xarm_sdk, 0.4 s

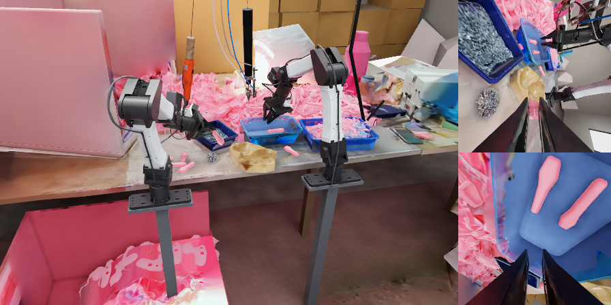R 386 -179 86, 24 30 -92, -87 -37 -34, 22. L 238 97 135, 25 -88 -42, -28 -47 83, 17. Camera -950 274 727, 85 -18 -50, -20 -98 0
right.set_servo_cartesian([386.1, -178.6, 85.8, -159.7, 9.8, -63.4])
right.set_gripper_position(192)
left.set_servo_cartesian([238.1, 96.5, 134.9, 116.4, -21.2, 5.6])
left.set_gripper_position(149)

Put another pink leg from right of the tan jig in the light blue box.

right.set_servo_cartesian([328.2, -116.9, 131.9, -131.1, -1.5, -24.9])
right.set_gripper_position(187)
left.set_servo_cartesian([221.5, 15.1, 160.0, 107.3, -55.3, -17.5])
left.set_gripper_position(0)
